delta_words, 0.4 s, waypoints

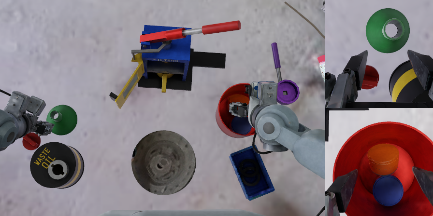R 250 1193 245, -4 94 35, 100 4 1, 75. L -358 1213 195, 11 97 21, 91 -2 -40, 54. Camera 1329, 0 98 19, 100 0 0

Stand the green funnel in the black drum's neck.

R right 0 tipaway 0 open 1 L right 15 up 12 away 15 tipaway 2 cw 21 open 1
